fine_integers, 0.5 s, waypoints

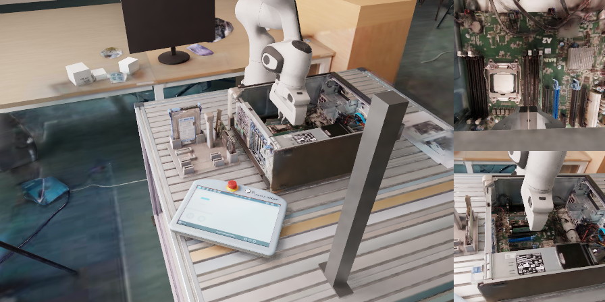R 355 188 97, 5 -12 -99, 76 65 -4, 1. Camera 1487 402 812, -74 -28 -60, -36 93 0
35455,18800,9695,12611,27683,-1365,120

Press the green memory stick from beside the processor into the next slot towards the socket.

35358,19255,7984,12856,27516,-1026,0
